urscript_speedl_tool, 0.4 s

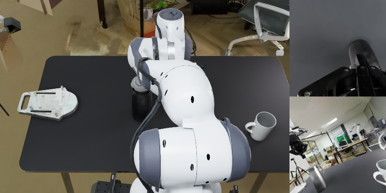R 80 913 759, 1 100 6, -96 3 -29, 0. Camera 1251, 0 79 61, 100 0 0

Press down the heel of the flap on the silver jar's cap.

speedl(in_tool([-0.108, 0.094, 0.036, -0.01, 0.06, -0.07]), a=5)
rq_move(254)
